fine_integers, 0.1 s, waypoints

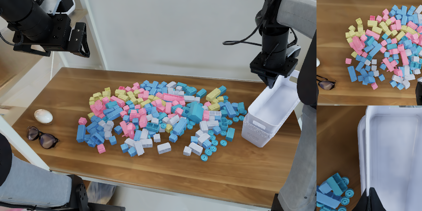R 404 -269 132, 7 -28 -96, -63 -76 17, 1. L 273 270 315, 48 0 -88, -1 -100 0, 98. Camera -106 -14 559, 67 13 -73, 13 -99 -6
40378,-26947,13234,27278,-9547,2387,126,27277,26997,31473,30432,-172,7729,9820

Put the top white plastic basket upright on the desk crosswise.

40408,-26659,16868,28172,-9381,949,0,27279,26996,31476,30431,-172,7731,9820
